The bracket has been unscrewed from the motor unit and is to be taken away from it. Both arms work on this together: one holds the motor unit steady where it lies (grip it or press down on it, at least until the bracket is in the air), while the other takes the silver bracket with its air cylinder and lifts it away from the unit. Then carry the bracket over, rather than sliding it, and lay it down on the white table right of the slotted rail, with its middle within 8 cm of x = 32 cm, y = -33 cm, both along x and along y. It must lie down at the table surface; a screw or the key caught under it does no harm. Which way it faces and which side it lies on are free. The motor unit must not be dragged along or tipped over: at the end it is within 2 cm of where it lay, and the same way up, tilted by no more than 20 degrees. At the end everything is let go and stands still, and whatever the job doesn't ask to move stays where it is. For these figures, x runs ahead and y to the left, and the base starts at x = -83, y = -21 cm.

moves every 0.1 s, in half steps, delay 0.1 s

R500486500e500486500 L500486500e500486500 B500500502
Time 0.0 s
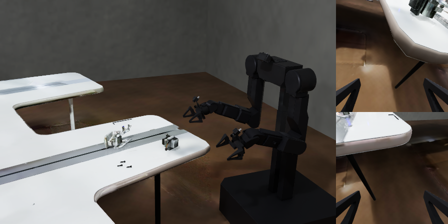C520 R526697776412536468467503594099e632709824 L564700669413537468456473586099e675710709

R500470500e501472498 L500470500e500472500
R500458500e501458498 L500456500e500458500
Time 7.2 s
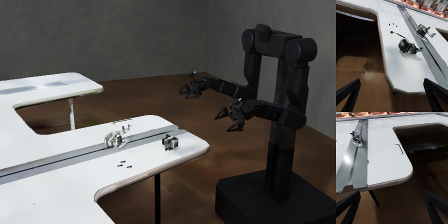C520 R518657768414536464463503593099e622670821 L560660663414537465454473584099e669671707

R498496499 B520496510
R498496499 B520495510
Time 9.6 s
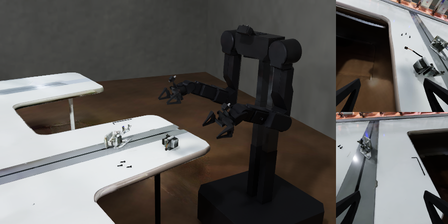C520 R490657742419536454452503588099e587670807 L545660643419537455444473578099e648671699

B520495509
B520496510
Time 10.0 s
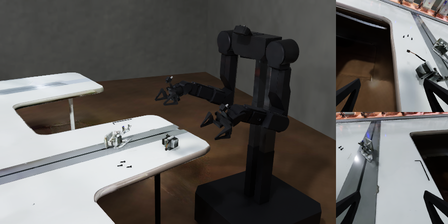C520 R486657738420536453451503587099e582670804 L542660640420537453442473577099e644671698

B520496510
B520496510
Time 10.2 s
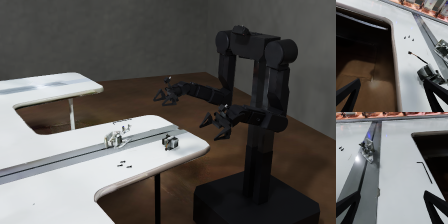C520 R484657736420536452450503586099e579670803 L541660638420537452442473576099e643671697

B520496510
B520496510
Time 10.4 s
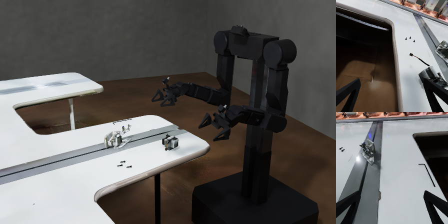C520 R482657733421536451449503586099e576670802 L540660636421537452441473576099e641671696

B520496510
B520496509
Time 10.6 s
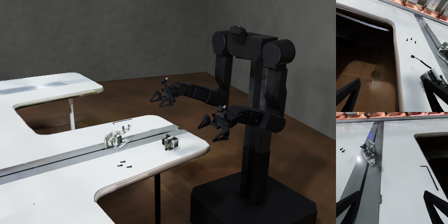C520 R480657731421536451448503585099e573670800 L539660634421537451440473575099e639671695

B520497509
B520497509
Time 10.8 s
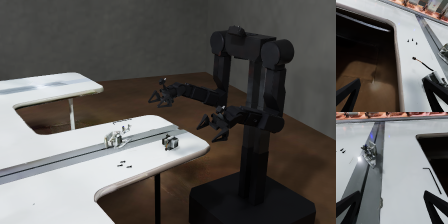C520 R478657728422536450447503585099e570670799 L538660633422537450439473575099e638671695

B520497510
B520497510
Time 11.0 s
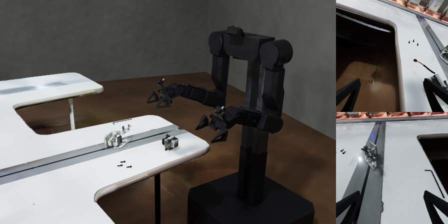C520 R476657726422536449446503584099e568670797 L537660631422537449439473574099e636671694

B520497510
B520497510
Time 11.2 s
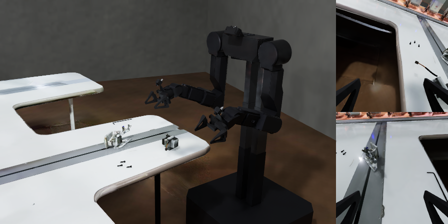C520 R474657724423536448445503584099e565670796 L536660629423537448438473573099e634671693

B520498510
B520498510
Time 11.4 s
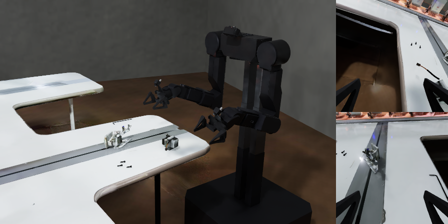C520 R472657721423536447445503583099e562670794 L535660627423537448437473573099e632671692

B520498510
B520498510
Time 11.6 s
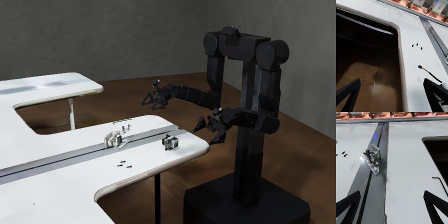C520 R470657719424536447444503583099e560670793 L534660626424537447436473572099e631671691

B521497509
B521497509
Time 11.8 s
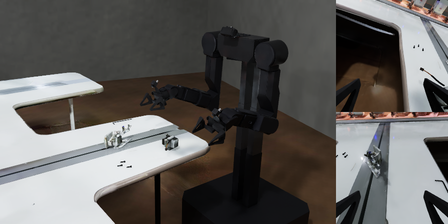C520 R468657716424536446443503582099e557670791 L533660624424537446436473571099e629671690

B521497509
B521497510
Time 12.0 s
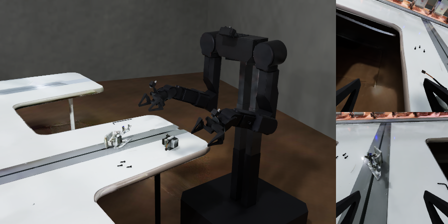C520 R466657714425536445442503582099e554670789 L532660622425537445435473571099e628671690

B520498510
B520498510
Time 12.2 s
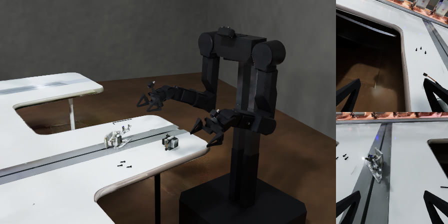C520 R464657711425536444441503581099e552670788 L531660620425537445434473570099e626671689

B520498510
B520498509
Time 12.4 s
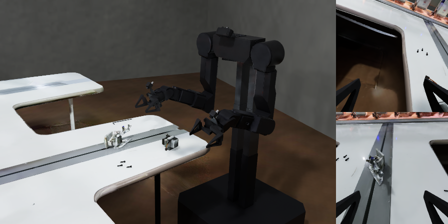C520 R462657709426536444440503580099e549670786 L530660618426537444434473570099e624671688

B520497509
B520497509
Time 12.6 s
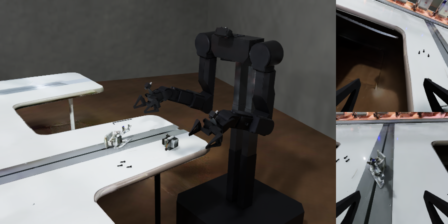C520 R461657707426536443440503580099e547670785 L529660616426537443433473569099e623671687

B520497510
B521498510
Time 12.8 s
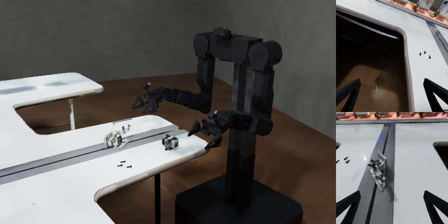C520 R458657704427536442439503579099e544670783 L528660614427537442432473568099e621671686

B521498510
B521498510
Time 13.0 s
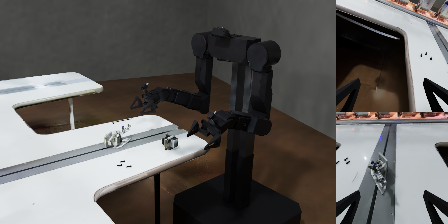C520 R457657701427536442438503579099e541670781 L527660612428537442432473568099e619671685

B521498510
B520497510
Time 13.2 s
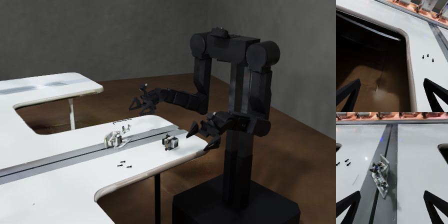C520 R455657698428536441437503578099e539670779 L526660610428537441431473567099e618671683

B520497509
B520497509
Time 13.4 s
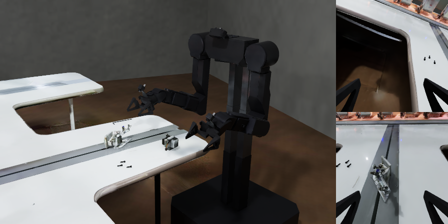C520 R453657695429536440437503577099e536670777 L525660608429537440430473566099e616671682

B515498506
B511499504
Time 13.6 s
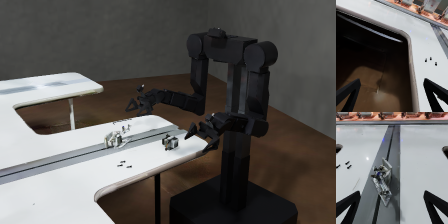C520 R452657693429536439436503577099e534670775 L524660606429537440430473566099e615671681

B506500502
hold
